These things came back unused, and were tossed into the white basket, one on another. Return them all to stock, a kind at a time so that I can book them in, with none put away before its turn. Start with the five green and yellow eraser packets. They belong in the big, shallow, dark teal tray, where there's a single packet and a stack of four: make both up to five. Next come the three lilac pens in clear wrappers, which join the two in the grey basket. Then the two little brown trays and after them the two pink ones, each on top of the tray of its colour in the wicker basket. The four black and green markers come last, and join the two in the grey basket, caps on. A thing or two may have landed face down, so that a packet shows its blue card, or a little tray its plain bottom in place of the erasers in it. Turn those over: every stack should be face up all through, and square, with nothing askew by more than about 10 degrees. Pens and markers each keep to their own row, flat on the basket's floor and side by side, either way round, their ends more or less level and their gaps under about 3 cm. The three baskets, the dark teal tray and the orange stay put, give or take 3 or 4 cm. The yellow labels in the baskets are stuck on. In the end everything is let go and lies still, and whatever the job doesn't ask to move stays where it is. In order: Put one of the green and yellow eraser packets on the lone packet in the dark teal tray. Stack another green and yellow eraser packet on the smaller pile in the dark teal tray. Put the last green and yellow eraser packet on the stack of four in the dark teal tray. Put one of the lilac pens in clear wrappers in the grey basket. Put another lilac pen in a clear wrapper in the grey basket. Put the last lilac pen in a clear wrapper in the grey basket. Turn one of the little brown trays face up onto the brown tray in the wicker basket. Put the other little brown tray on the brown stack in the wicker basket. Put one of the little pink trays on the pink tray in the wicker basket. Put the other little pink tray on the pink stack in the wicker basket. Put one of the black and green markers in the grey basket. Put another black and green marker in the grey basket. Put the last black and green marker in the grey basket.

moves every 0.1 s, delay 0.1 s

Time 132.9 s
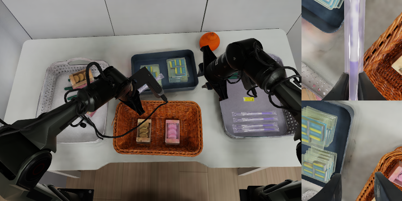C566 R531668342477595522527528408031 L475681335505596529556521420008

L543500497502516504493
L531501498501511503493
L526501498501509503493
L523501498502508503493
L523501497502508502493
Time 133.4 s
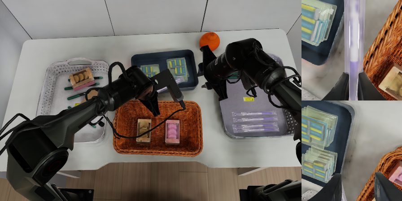C566 R531668342477595522527528408031 L490679335507595531542525413008

L521501497502508502493
L518502498501507502493
L515503498501506502493
L510504498500504502493
L509504498500504502493
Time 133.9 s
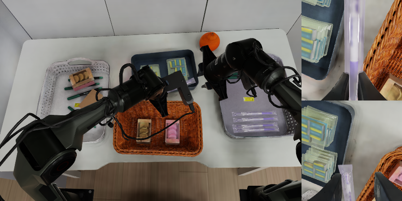C566 R531668342477595522527528408031 L497677335509594533535528411008

L509503498500504502493
L510503498501504502493
L511503498501504502493
L508504498500504502493
L505505498
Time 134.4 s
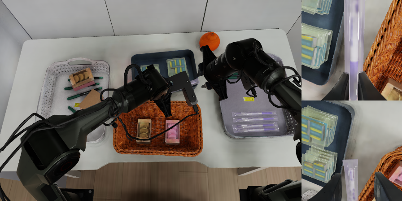C566 R531668342477595522527528408031 L500676335510594534532529410008

L503506498
L503506498
L503506498
L502504498
L501502499
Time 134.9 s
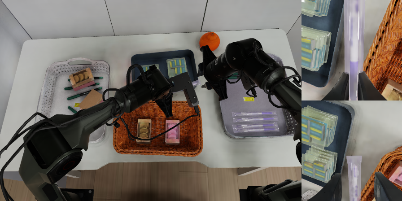C566 R531668342477595522527528408031 L501677335509594533530529409008

hold
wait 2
R498502500
R497504500
R493510501
R490515501
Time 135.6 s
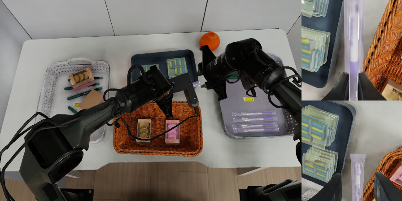C566 R531668342476594523527529408031 L501678334509594533529529409008

R488519500
R489520499
R492518498
R494515498
R496513498
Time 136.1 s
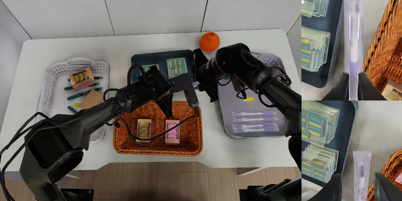C566 R526673343476594523527530408031 L501678334509594533529529409008

R496513498
R497513498
R498511498
R499510498
R499510497
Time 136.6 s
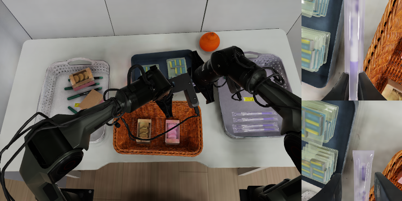C566 R524676343475594523527530408031 L501678334509594533529529409008

R500509497
R501508497
R502506497
R502505497
R502506497
R502505497
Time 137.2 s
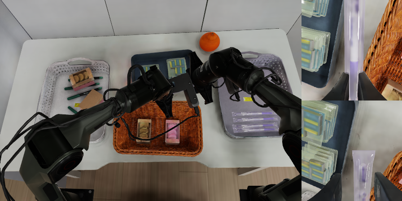C566 R523678343475594523527530408031 L501678334509594533529529409008

R502505497
R501503498
R500501499500500500468
R500500500500500501468
R500500500500500501484
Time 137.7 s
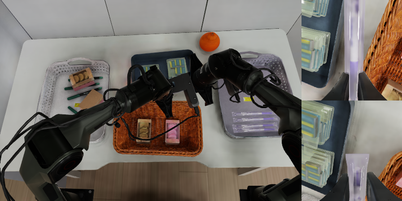C566 R523679343477595523527529408012 L501678334509594533529529409008

R500500500500500501493
R500500500500500501493
R500499500500500500493
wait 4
L501500500500500499521
L501500500500500499521
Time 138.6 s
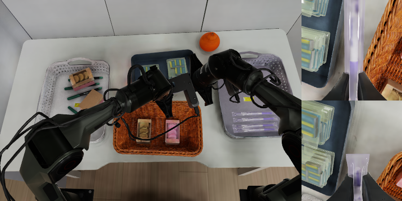C566 R523679343476594523527529408008 L501678334509594533529529409010

L500500500501500500515
hold
hold
hold
hold
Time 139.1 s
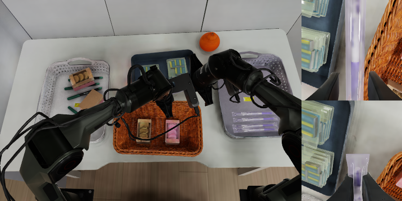C566 R523679343476595523527529408008 L501678334509594533529529409028

R505499502 L498496498
R510499504 L495492496
R523501506 L485488495502498500500
R535502508 L476486494505497500500
R528502505 L481490496504497500500
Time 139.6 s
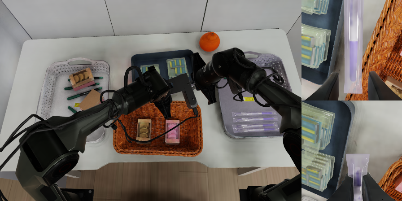C566 R527679344477595523527529408008 L499676333509593534530530410028

R530505499498501499492 L477496502507496499500
R534508495497503498492 L471502506510495498500
R539509493496504498492 L464505509513494498500
R543509492496505498492 L461506511513493496533
R543507491497505498492 L460505513513493494533
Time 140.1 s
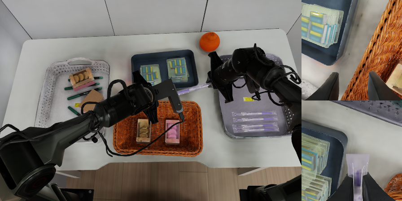C566 R542682345480596521524526406008 L487676332508589545535540415034

R543507490497505498492 L460506513513493493519
R532505492498504499492 L471503510510495494500
R532504492498505499492 L471503509508495492500
R535503491499506499492 L468504509506495491500
R541503490499507499492 L462506509506494489500
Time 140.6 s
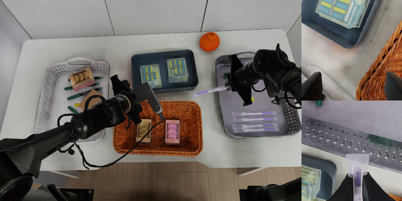C566 R558684343484597520518522404008 L473679335511581558545548425060

R532502492499505500492 L470504507505495492500
R532503492499505500492 L472504506503494491500
R535504491499506500492 L470504507502493489500
R540505489498507499492 L465506507501492488500
R531504491498506499492 L473504505501493491500
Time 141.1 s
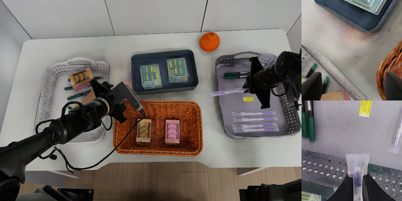C566 R573686340487597520509521403008 L459681338516576563558544432060

R529509492497505500492 L475505505500493491500
R531516491495504500492 L473506505499493489500
R536522490494505501492 L468507505498491487500
R532531490491504502492 L468510505496491488500
R527536492490502503492 L471511504494492488500
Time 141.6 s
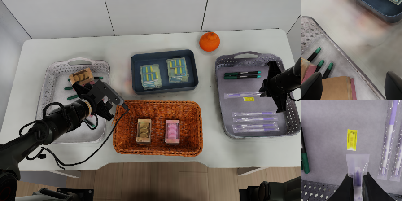C566 R587690338489598516502516401008 L447684340520574565572534439060

R523538494490501504492 L473514503492493488500
R515527496493500503492 L482513501493495492500
R510525497495500503492 L484513503493495492500
R508524498496500502492 L484512505494495492500
R508525499496500502492 L483512505494495492500
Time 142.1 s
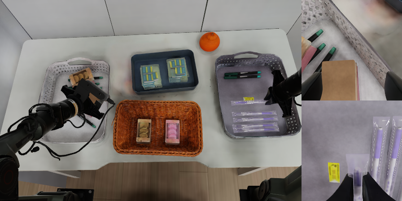C566 R595702335486599505500505400008 L439688340525576560580520443060

R508522500 L485511504494496493500
R506515501 L490507503496497495500
R504512502 L492506503497498496500
R502512502 L493505503498498497500
R502513501 L493505503498498498500
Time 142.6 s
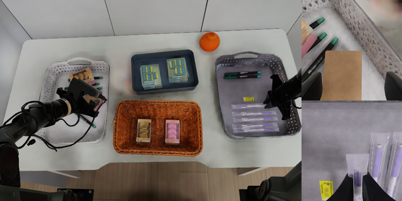C566 R597710335484599501501501400008 L434692340530577556584507446060

R501513500 L493505503498498498500
R501513499 L493504504498498498500
R500510498 L494503504
R500510497 L495502503
R500511497499501501492 L496502503
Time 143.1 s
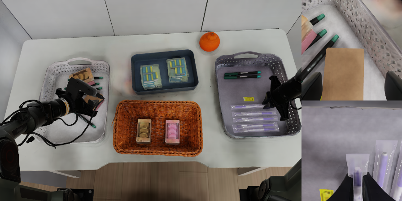C566 R597713335484599501501502400008 L433693341531578555584504447060

R500510497 L497502503
R500507497 L497502503
R501505498 L497502503
R501504498 L497501502
R501504498 L498501501
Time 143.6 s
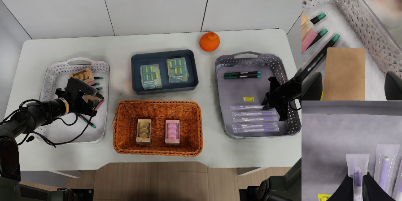C566 R597714335484599501501501400008 L433693341531578555585504447060

R500504498
R500503498
R500502498
hold
hold
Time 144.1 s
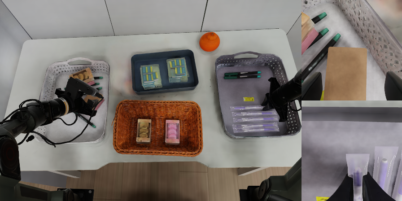C566 R597715335483599501500501400008 L432693341531578555585503447060

hold
hold
R500500500500500500514 L500502502
R500500500500500500507 L501505505
R499497500 L502512510501502500500
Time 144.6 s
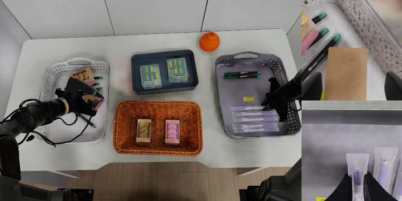C566 R597715335483599501500501400014 L432694341531578555585503447060

R500494500 L503517515502502499500
R500486500 L504521516503503499500
R500478500 L505521516503503499500
R501467500 L504519512503502499500
R503460502 L504517508
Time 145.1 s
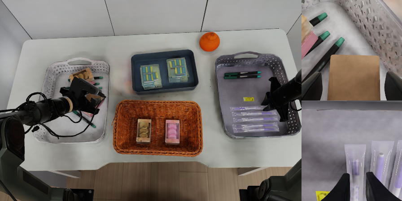C566 R596712334482598501500501400015 L432702346532577555584504446060

R505453502 L504512504
R506453501 L504507502
R506464500 L504503501
R505473499 L504501500
R505478499 L504500500
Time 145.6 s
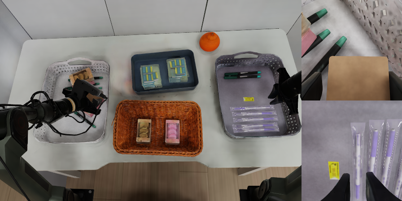C566 R597698335482598502500501400015 L432707348532576556584505446060

R504483500 L504499500
R504487501 L504499500
R504491501 L504499500
R504492500 L504499500
R504492501 L503499500
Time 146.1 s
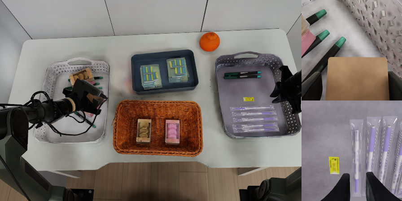C566 R597695335481598501500501400015 L433707348533576556584504445060

R503492501 L502500500
R503494501 L501500500500500500483
R502497500 L501500500500500500483
L500500500500500500491
L500500500500500500493
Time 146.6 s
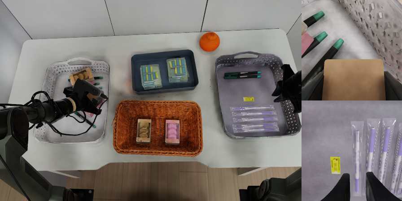C566 R598693335483599501500501400015 L433707348533576556583504445051

L500500500500500500493
L500500500500500500493
L500496500
L500492500
L500487500
L500483500
L498483501
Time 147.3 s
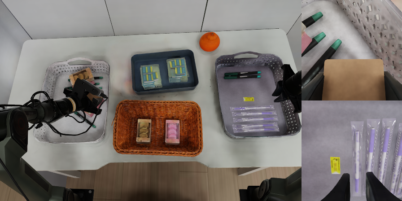C566 R598693335483599501500501400015 L434705348534576556584503445051

L497484502
L497486502
L497487502
L496487502
L496487502
